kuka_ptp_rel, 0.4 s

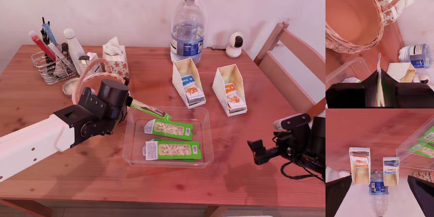R joints -14 47 37 -38 -24 -22, 253 -295 168, 67 22 -71, -30 95 1, 88. L joints -38 85 64 -17 -26 -86, 385 106 193, 80 -9 -60, 51 -43 75, 4. Camera -20 0 696, 59 -2 -80, -3 -100 0

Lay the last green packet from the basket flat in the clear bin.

R: GRIP(87.4)
L: PTP_REL {A1 -4.16, A2 11.35, A3 8.38, A4 -8.12, A5 -0.87, A6 -18.38}
L: GRIP(0.0)
